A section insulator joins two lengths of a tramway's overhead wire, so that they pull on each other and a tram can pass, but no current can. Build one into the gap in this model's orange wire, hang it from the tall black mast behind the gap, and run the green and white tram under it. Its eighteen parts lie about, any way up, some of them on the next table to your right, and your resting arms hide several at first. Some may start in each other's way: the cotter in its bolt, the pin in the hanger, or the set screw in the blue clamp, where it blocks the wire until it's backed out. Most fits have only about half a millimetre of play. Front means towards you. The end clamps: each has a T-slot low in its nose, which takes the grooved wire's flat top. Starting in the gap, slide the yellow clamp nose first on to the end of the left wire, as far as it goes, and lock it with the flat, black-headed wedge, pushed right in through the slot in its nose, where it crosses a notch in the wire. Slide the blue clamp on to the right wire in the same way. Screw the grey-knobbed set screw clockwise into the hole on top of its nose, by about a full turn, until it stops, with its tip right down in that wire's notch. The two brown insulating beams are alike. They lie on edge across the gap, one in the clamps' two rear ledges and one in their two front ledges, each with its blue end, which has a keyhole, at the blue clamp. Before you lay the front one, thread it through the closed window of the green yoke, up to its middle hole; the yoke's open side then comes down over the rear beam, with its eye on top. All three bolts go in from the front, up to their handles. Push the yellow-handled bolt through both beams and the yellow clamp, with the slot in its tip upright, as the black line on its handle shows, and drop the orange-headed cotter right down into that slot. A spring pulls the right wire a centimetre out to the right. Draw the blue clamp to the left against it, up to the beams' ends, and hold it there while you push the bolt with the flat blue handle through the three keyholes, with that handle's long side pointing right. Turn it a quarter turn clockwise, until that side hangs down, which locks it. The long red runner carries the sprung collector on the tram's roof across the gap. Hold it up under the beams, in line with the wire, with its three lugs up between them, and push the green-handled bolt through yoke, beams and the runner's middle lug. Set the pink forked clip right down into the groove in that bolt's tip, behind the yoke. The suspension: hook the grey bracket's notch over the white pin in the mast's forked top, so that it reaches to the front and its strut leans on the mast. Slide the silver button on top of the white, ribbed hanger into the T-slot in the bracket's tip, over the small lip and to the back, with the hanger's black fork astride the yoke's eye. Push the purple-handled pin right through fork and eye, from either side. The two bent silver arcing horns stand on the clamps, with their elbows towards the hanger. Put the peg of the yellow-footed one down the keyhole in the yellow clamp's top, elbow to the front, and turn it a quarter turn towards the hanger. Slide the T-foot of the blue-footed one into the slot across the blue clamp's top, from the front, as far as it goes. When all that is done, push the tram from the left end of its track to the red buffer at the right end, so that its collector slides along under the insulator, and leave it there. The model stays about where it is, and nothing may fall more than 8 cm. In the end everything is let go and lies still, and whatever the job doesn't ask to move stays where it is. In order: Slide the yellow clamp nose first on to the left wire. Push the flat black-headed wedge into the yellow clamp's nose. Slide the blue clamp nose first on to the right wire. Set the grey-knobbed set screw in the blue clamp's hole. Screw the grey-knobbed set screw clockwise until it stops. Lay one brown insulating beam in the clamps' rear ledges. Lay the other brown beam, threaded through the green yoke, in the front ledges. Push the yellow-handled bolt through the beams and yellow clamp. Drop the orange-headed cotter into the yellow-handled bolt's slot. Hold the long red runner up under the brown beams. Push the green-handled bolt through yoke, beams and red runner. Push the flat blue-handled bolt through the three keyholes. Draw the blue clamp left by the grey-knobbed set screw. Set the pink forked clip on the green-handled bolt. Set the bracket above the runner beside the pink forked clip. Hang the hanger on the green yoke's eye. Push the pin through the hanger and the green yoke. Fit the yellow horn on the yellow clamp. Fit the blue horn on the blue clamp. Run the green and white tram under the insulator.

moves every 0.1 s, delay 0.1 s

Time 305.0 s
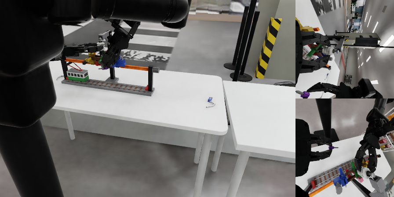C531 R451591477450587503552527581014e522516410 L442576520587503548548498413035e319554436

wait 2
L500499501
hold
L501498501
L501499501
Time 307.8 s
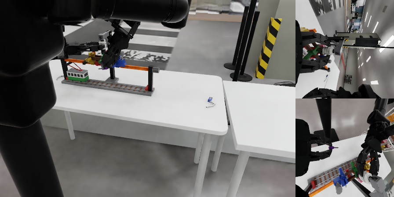C531 R451591477450587503552527581014e522516410 L444576524587503548549498413035e323554438

hold
hold
hold
hold
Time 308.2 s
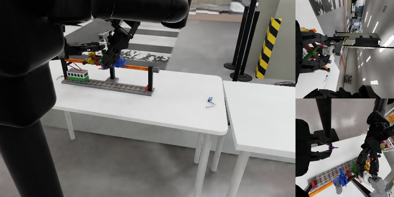C531 R451591477450587503552527581014e522516410 L444576525588503548548498412035e324555438

L499500500500499500514
L499500500500499500510
L499501500500500500508
hold
hold
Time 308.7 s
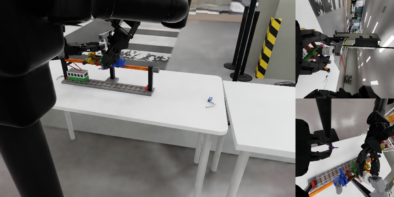C531 R451591477450587503552527581014e522516410 L444576525587503549549498413043e323555438

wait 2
L495499496
L489499493
L487500493
L489499494
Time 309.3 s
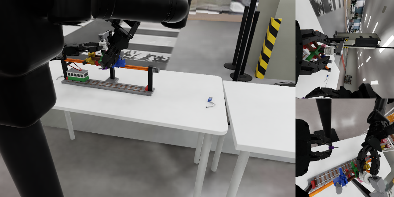C531 R451591477450587503552527581014e522516410 L440576523587503549549498413044e320554437

L492499495
L493499496
L495499497
L495499497
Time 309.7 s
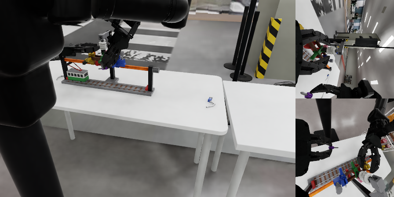C531 R451591477450587503552527581014e522516410 L437576521587503549549498413044e317553435

L495498497
L494499497
L496499498
L498499499
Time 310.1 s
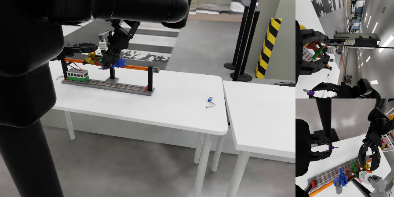C531 R451591477450587503552527581014e522516410 L435576520587503549549498413044e315553434

hold
hold
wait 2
R499496501500499503490
R498492503500498506490
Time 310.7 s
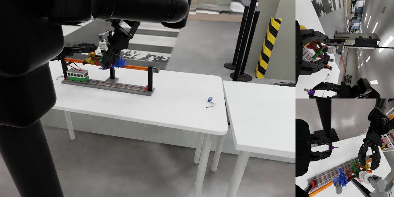C531 R451590477448586503550528582014e522516410 L435576520587503549549498413044e315553434

R501489513503497509490
R501486521506496511490
R504489532512494509490
R505493539516492507490
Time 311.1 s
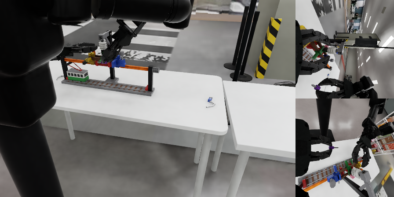C531 R451584486437577507540524588014e523516409 L435576520587503549549498413044e315553434

R507498543517492504490
R507502546518493501490
R506504544517495498490 L503499491498498501500
R506505543516496496490 L507497483496496502500
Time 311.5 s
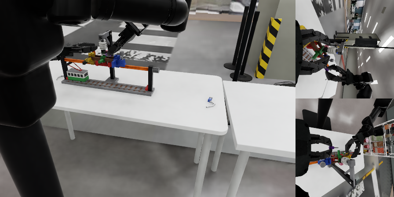C531 R454583505434572520530500595014e521519411 L435576520586504551551498414044e314553434

R505505537514497495490 L517502467492494504500
R505505531511499496490 L524509458488492506500
R504505522507500497490 L531524454487493508500
R503505516505500497490 L534535458488492510500
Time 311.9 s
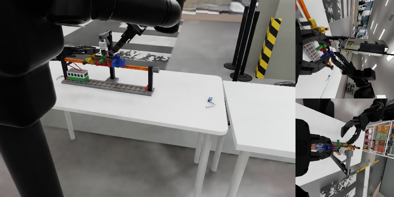C531 R456584518438572531527482595014e517521415 L442580507577519560563491423044e315554433

R501503508503500499490 L532549469489493512500
R499502502 L528556479491495513500
R500502500 L520558493494495513500
L517556499496496512500
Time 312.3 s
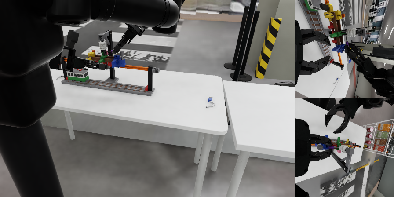C531 R456584520438572533526479594014e516522416 L453601498566540564571493430044e328561433

L511548505498497510500
L508540507498498508500
L504528508499499506500
L504519506500500504500
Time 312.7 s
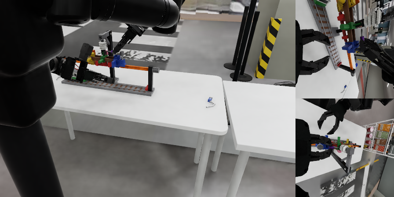C531 R456585520438572533526479594014e516522416 L457618500559549564574499433044e338564433

L502510504
L501503501
hold
hold
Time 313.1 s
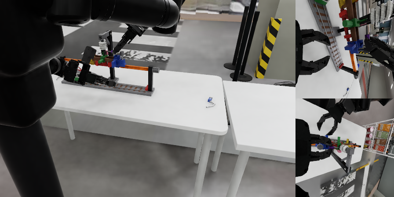C531 R456585520438572533526479594014e516522416 L457620501558550565574500433044e341564433

hold
R498503500
R497506499
R498505499
R499505499499500500490
R498506499
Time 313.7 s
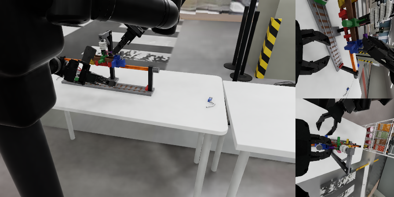C531 R455586520438571533527480594014e515523416 L457620501558550564574500433044e341564434

R499505498
R500503498
hold
hold
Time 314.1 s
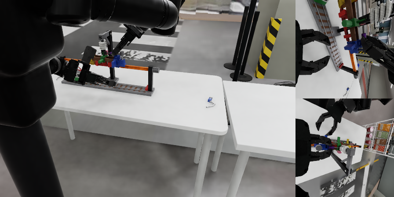C531 R455587520438571533527480594014e515523416 L457620501558550564574500433044e341564434

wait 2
R500502499
R499502499500501500490
R498502500
R497502500
R496502500
R496501501
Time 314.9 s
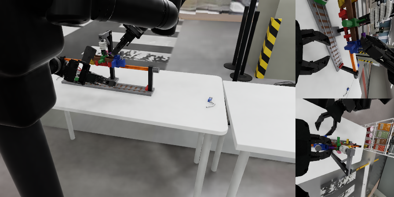C531 R454588520438571533527480594014e515523416 L457620501558550564574500433044e341564434

R496499502
R495499502
R495499502
R493499502
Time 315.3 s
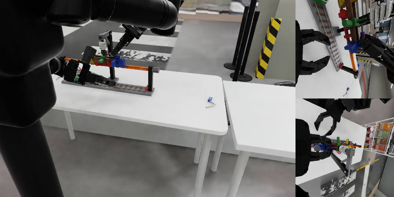C531 R453588520439572533528480594014e514523417 L457620501558550564574500433044e341564434

R494499501
R495498501
R496499500
R497499500
